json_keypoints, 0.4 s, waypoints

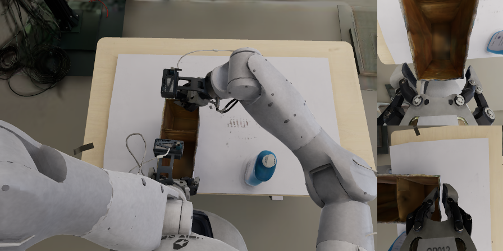R 486 34 150, 4 67 -74, 100 -6 0, 9. L 267 32 144, 44 -3 -90, -5 -100 1, 121. Camera 175 -7 882, 31 1 -95, 3 -100 0
{"right": {"points": [481.9, -46.0, 239.3, 472.2, 34.9, 150.1, 500.8, 33.3, 150.1]}, "left": {"points": [214.0, 35.0, 251.3, 263.3, -38.4, 144.0, 270.1, 102.2, 143.2]}}

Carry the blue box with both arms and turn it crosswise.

{"right": {"points": [480.0, -44.7, 237.4, 474.4, 35.9, 148.1, 494.4, 34.8, 148.1]}, "left": {"points": [214.7, 35.0, 250.5, 264.6, -25.7, 142.7, 270.2, 90.9, 142.8]}}
